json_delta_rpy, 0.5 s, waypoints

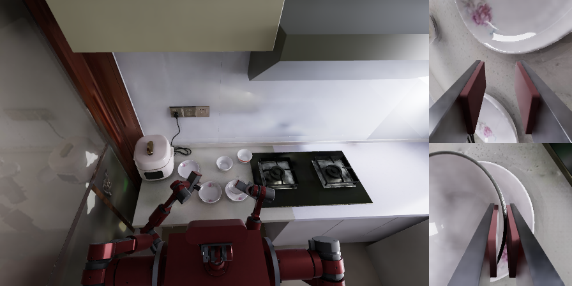R 463 -213 68, 47 -2 -88, -48 -84 -24, 6. L 518 85 66, 46 -34 -82, -62 53 -57, 24. Camera -119 19 1201, 66 -4 -75, -5 -100 1

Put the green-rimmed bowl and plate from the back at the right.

{"right": {"position": {"x": 1.6, "y": -0.3, "z": -13.5}, "rotation": {"roll": 0.1, "pitch": -1.1, "yaw": -0.4}, "grip": 0.24}, "left": {"position": {"x": 49.9, "y": 108.9, "z": -3.3}, "rotation": {"roll": 4.0, "pitch": -5.4, "yaw": 14.4}, "grip": 0.27}}
